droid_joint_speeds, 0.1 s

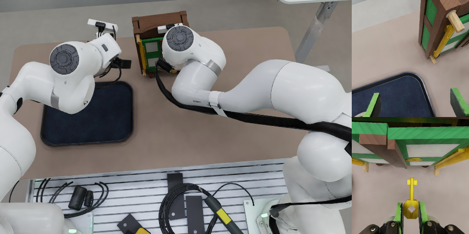R joints -83 4 123 -122 -24 137 48, 501 -59 170, 37 3 -93, 10 -99 1, 23. L joints -4 -26 -26 -140 -4 151 -11, 486 143 256, 55 -16 -82, -27 -96 0, 85. Camera -163 -29 1156, 43 -2 -90, -8 -100 -1

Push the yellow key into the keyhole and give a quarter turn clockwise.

[-0.01, -0.30, -0.11, 0.20, 0.45, -0.01, -0.33, 1.00, 0.00, 0.00, 0.00, 0.00, 0.00, 0.00, 0.00, 0.00]
